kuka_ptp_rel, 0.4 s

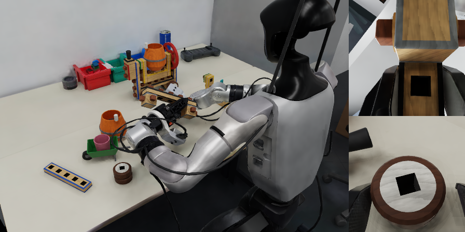R joints -61 -4 40 36 39 32 -6, 412 91 27, 66 55 -51, 63 -78 -2, 67. L joints -10 64 4 -2 95 -41 67, 239 136 182, 22 -97 9, 74 11 -67, 31. Camera -325 574 625, 67 -49 -57, -59 -81 0

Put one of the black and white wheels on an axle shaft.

R: PTP_REL {A1 0.07, A2 -0.18, A3 -0.16, A4 -0.61, A5 0.27, A6 0.72, A7 -0.33}
R: GRIP(67.0)
L: GRIP(0.0)
